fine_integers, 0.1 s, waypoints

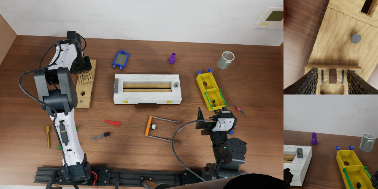R 240 -244 186, 100 6 -8, 7 -100 7, 89. L 492 335 41, 17 6 -98, 36 -93 1, 33. Camera -32 33 836, 45 0 -89, 3 -100 2
24015,-24368,18580,22965,1455,21338,8920,49185,33460,4063,-30462,-5713,-2867,3263

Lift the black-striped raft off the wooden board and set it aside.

24015,-24368,18595,22960,1455,21343,8920,49186,33452,4063,-30503,-5597,-2787,2741
